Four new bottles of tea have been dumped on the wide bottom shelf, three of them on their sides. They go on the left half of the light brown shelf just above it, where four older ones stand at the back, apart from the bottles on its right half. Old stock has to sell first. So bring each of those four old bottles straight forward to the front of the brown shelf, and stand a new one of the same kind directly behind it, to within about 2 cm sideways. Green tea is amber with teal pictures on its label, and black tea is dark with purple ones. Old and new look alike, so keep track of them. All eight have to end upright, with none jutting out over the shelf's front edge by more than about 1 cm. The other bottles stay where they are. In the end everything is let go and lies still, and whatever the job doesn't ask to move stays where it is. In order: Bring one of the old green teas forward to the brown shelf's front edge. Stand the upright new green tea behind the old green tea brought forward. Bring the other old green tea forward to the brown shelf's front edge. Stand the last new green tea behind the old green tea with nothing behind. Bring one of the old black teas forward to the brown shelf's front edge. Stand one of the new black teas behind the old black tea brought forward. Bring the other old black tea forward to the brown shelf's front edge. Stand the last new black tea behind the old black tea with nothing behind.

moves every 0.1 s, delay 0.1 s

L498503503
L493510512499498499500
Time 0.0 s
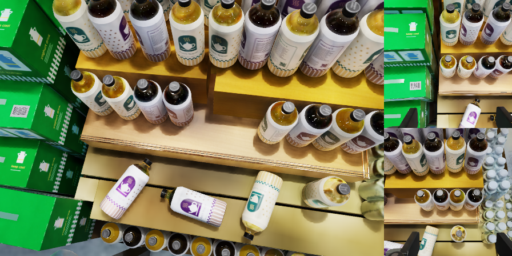C571 R583565267506587548599501485088 L403566293508588547599499485087

L487521526497495499500
L483534540495492499500
L482548550494490499500
L485561557494488499500
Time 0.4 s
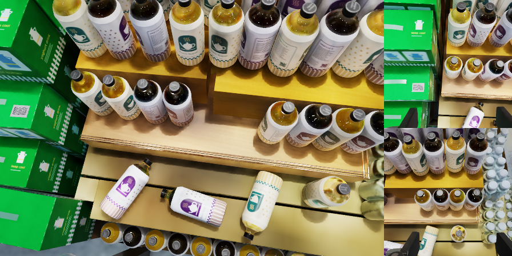C571 R583565267506587548599501485088 L397577306505590544600497493087

L490572561495487499500
L499581561495486500500
L507588557496485500500
L516592550496485501500
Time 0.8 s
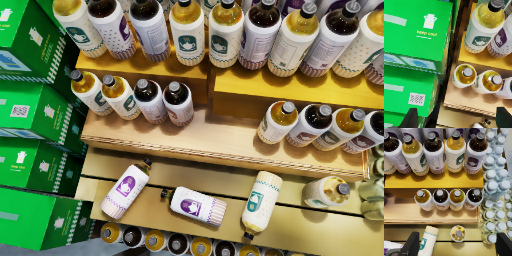C571 R583565267506587548599501485088 L396605328498592538599497511087

L521591541498485501500
L525586532498487502500
L526578522500488501500
L524566514500490501500
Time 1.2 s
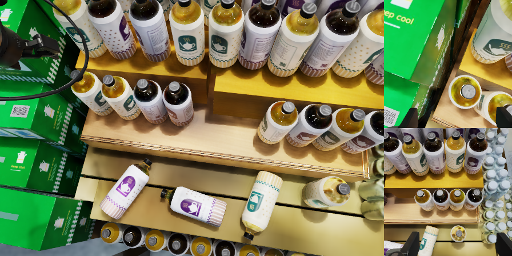C571 R583565267506587548599501485088 L405637341490593535596499528087

L519550507500492501500
L512530504500496501500
L506513501
L501504500
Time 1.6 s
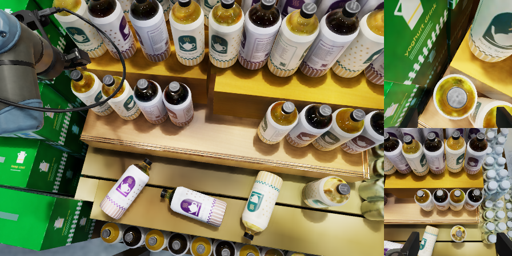C571 R583565267506587548599501485088 L410650343487593535594500535087

hold
hold
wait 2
L500506502500499500471
L499512503500499500471
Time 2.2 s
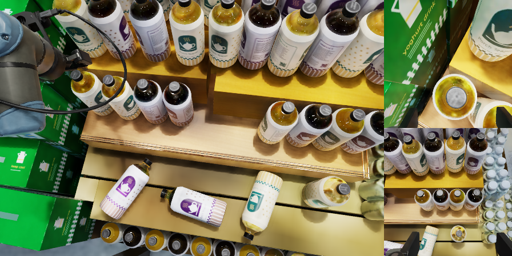C571 R583565267506587548599501485088 L410651343487593535594500535087

L499516504500500500471
L499515504500500500486
L499511503
L499510503
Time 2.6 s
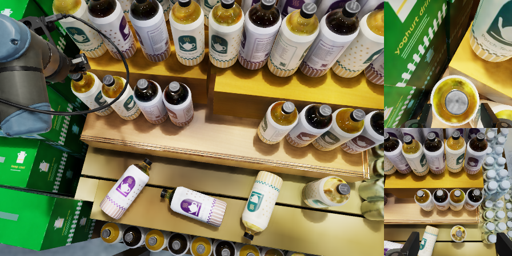C571 R583565267506587548599501485088 L410657344487593535593500536058

L499510504
L498512504
L498510504
L498509504
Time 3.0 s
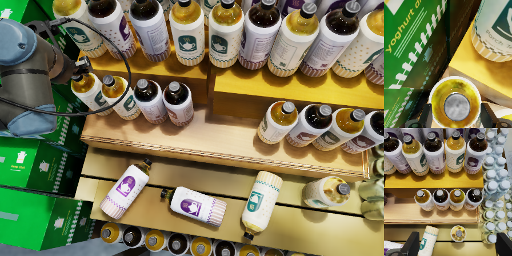C571 R583565267506587548599501485088 L409660345487593535593500536058

L499508503
L499506503
L499504503500500500488
L499504503500500500488
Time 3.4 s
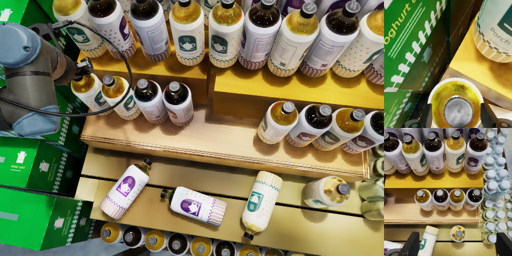C571 R583565267506587548599501485088 L409663346487593535593500536058

L499503503500500500460
L500503502500500500460
L500500502500500500460
L500499501500500500469
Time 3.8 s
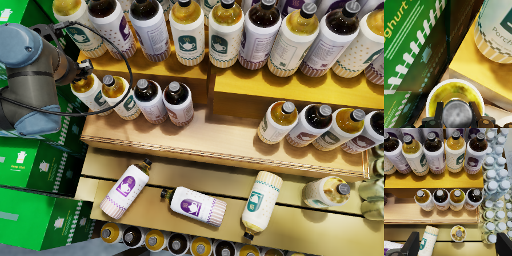C571 R583565267506587548599501485088 L409664347487593535593500536031

L500493499500500500469
L500487498500500500469
L499482497
L499486499
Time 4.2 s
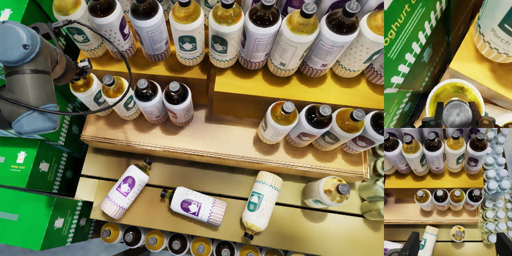C571 R583565267506587548599501485088 L409661346487593534593500536031

L499492500
L500497501
L500497502
L500497502
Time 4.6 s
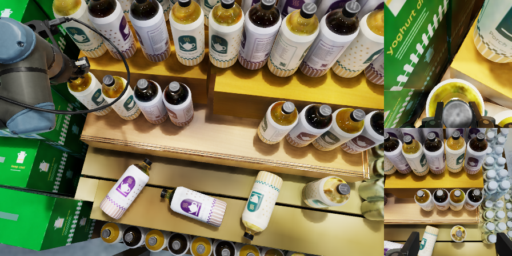C571 R583565267506587548599501485088 L409660345487593534593500536031

L500497502
L500497501
L500498501
hold
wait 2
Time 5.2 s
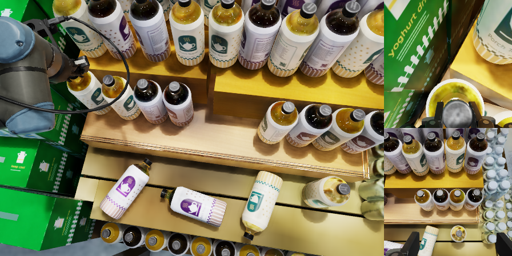C571 R583565267506587548599501485088 L409659346487593535593500536031

L499501494
L498501488
L498502483
L497501483
L497502483
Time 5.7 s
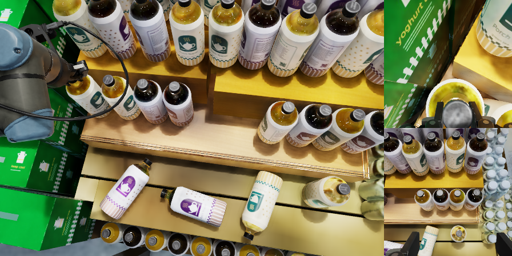C571 R583565267506587548599501485088 L408660341487593535593500536031

L497501485
L498502485
L498501484
L497502482
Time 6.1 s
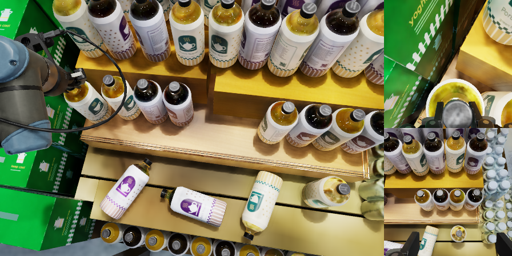C571 R583565267506587548599501485088 L407660336487593535593500536031

L497501483
L497502483
L498502485
L498503485
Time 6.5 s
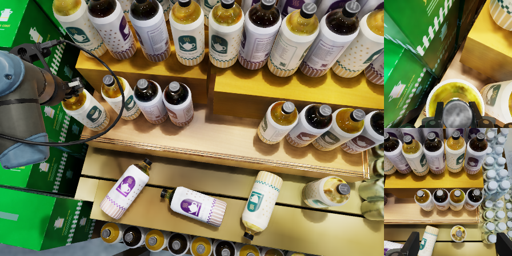C571 R583565267506587548599501485088 L406660330487593535593500536031

L498505485
L497506484
L497506484
L498503489
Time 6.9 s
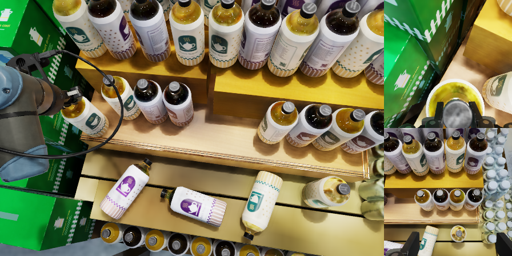C571 R583565267506587548599501485088 L405662325487593535593500536031

L499503494
L500504499
L500505499
L500505499
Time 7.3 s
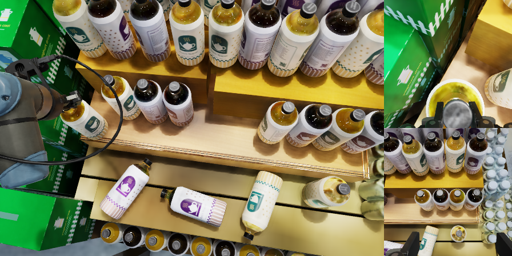C571 R583565267506587548599501485088 L405663324487593535593500536031

L500502498500500500527
L501501498500500500527
L502495495500500500527
L502490494499500500520
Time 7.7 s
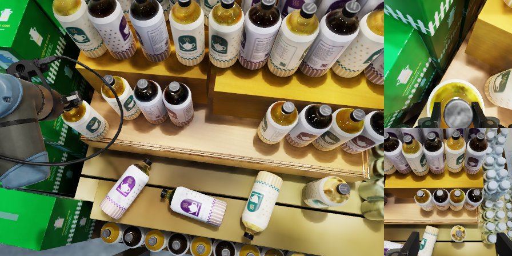C571 R583565267506587548599501485088 L405663324487592536593500536049

L502486492499500500508
L502487492
L503486492
L503488491
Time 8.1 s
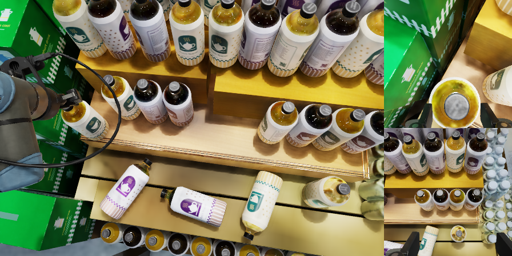C571 R583565267506587548599501485088 L406657322487592536593500536057

L503487491
L502488492
L502493494
L501499496
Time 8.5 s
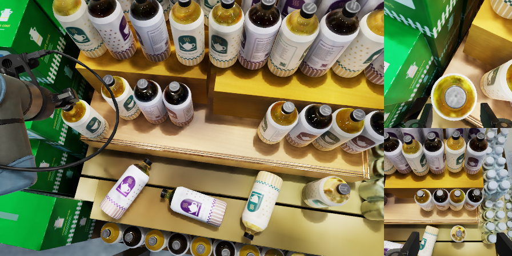C571 R583565267506587548599501485088 L407652319487592536593500536057

L500502498
L500502498
L500502498
L500502498
L500502499
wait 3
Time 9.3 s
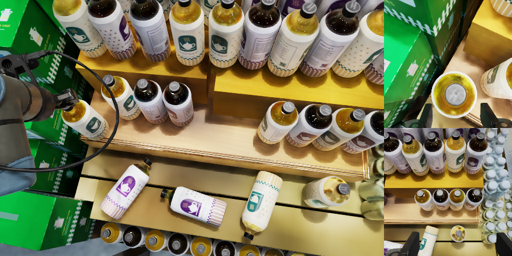C571 R583565267506587548599501485088 L407652319487593535593500536057

hold
L512500500500503500500
L544500502500511500500
L585500500500520500500
L614500493500527500500
L622499482500529500500
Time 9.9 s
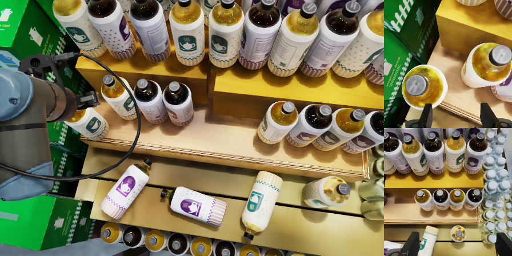C571 R583565267506587548599501485088 L432652318494593537599500516057

L608499475500526500500
L575499479500518500500
L535500489500508500500
L509500498
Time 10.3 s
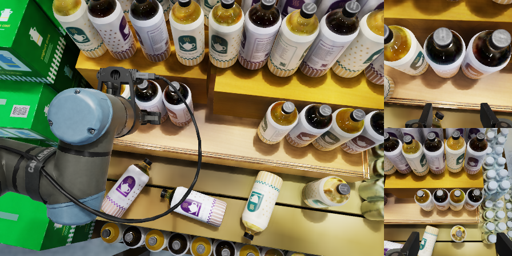C571 R583565267506587548599501485088 L462652310503593537600500490057

hold
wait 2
L509499503500503500500
L535501508500512500500
L574505511499524500500
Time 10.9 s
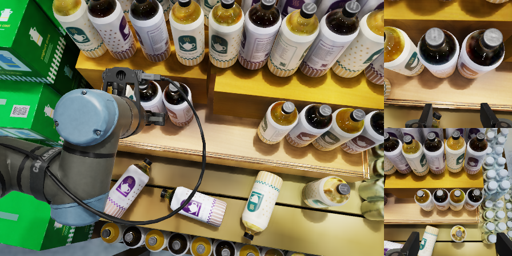C571 R583565267506587548599501485088 L465652311505593537599500486057

L613511509499536500500
L644517497499544500500
L666525477499550501500
L610518478499533501500
